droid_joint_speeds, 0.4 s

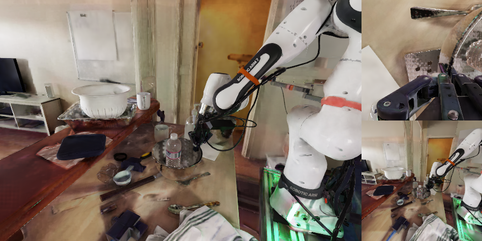R joints 19 -17 -31 -162 0 157 23, 401 -41 102, 18 13 -98, 55 81 21, 8. Camera 208 626 522, 35 -86 -38, -92 -40 4

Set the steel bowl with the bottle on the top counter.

[0.00, 0.01, 0.00, 0.01, -0.01, 0.01, 0.01, 1.00]
